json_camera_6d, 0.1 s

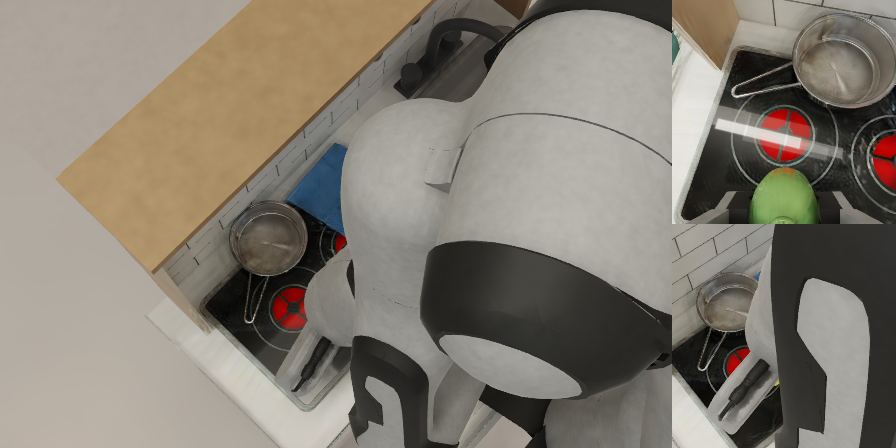R -13 105 983, -21 21 96, 50 -82 28, 33. Camera 1036, 0 -30 -95
{"arm": {"position": [-0.013, 0.105, 0.983], "rotation": [-0.842, -0.535, -0.067, 0.498, -0.819, 0.283], "gripper": 0.033}}

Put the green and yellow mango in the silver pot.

{"arm": {"position": [-0.033, 0.062, 0.985], "rotation": [-0.747, -0.656, -0.104, 0.612, -0.741, 0.276], "gripper": 0.027}}
